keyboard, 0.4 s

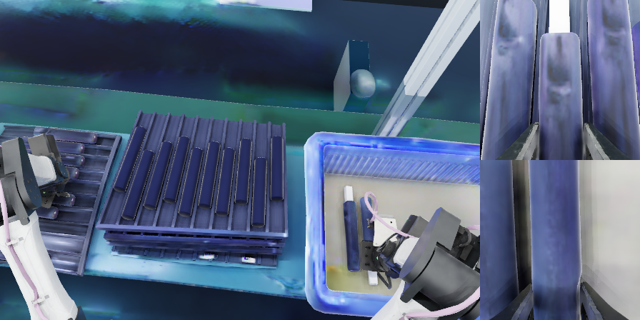R 347 990 248, 1 94 33, 100 1 -7, 31. L -530 999 406, -63 78 7, 13 2 99, 30. Camera 1051, 2 89 46, 100 -2 0

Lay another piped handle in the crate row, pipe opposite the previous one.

R> d1 r1 z15 L> r11 x30
